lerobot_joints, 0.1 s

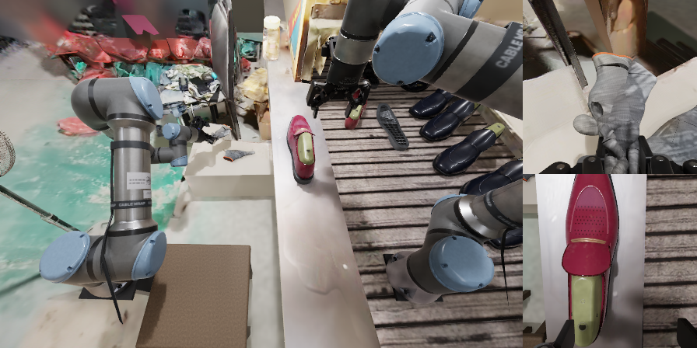R joints -34 -83 -93 -94 90 54, 358 -185 617, 0 0 -100, 4 -100 0, 88. L joints -84 -151 -102 19 64 32, 725 289 133, 56 -39 -73, -57 -82 0, 31. Camera -117 2 1024, 56 1 -83, 2 -100 0
{"right_j1.pos": -33.8, "right_j2.pos": -83.0, "right_j3.pos": -93.5, "right_j4.pos": -93.5, "right_j5.pos": 90.1, "right_j6.pos": 53.5, "right_grip.pos": 100, "left_j1.pos": -84.4, "left_j2.pos": -151.3, "left_j3.pos": -102.5, "left_j4.pos": 19.5, "left_j5.pos": 63.7, "left_j6.pos": 31.5, "left_grip.pos": 35}

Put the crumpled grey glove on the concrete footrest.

{"right_j1.pos": -33.8, "right_j2.pos": -83.0, "right_j3.pos": -93.5, "right_j4.pos": -93.5, "right_j5.pos": 90.1, "right_j6.pos": 53.5, "right_grip.pos": 100, "left_j1.pos": -80.8, "left_j2.pos": -157.8, "left_j3.pos": -103.5, "left_j4.pos": 25.0, "left_j5.pos": 61.8, "left_j6.pos": 35.1, "left_grip.pos": 0}
